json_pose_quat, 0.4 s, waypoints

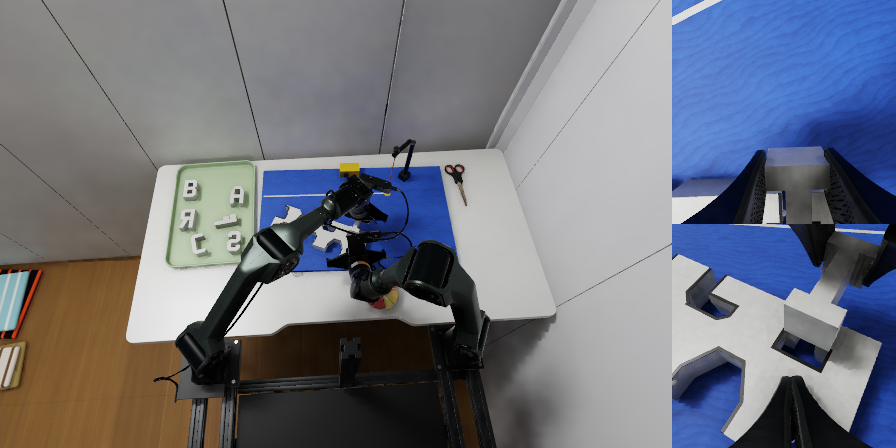R 295 -62 52, 79 8 -61, 10 -100 0, 0. L 383 -92 75, 25 -11 -96, -42 -91 0, 29. Camera -169 14 1057, 47 -3 -88, -6 -100 0
{"right": {"position": [0.295, -0.062, 0.052], "rotation": [0.020, -0.895, -0.045, -0.442], "gripper": 0.000}, "left": {"position": [0.383, -0.092, 0.075], "rotation": [0.027, 0.967, -0.215, 0.135], "gripper": 0.029}}

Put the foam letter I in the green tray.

{"right": {"position": [0.282, -0.071, 0.026], "rotation": [0.007, -0.914, -0.049, -0.402]}, "left": {"position": [0.383, -0.092, 0.076], "rotation": [0.028, 0.967, -0.215, 0.133], "gripper": 0.009}}
